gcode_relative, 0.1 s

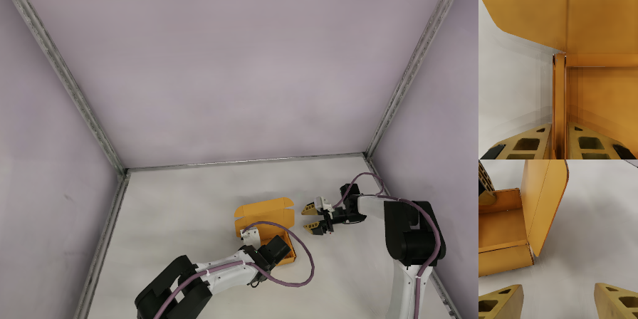R 399 -182 62, 12 94 -33, 99 -12 1, 48. L 297 28 34, 56 9 -83, 14 -99 0, 7. Camera -41 63 884, 68 -2 -73, -7 -100 -3

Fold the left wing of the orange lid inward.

T1 G91 G1 X0.0 Y0.0 Z0.0 A0.0 B0.3 C0.0 S47.7
T2 G91 G1 X0.0 Y0.0 Z0.0 A0.0 B0.0 C0.0 S5.4
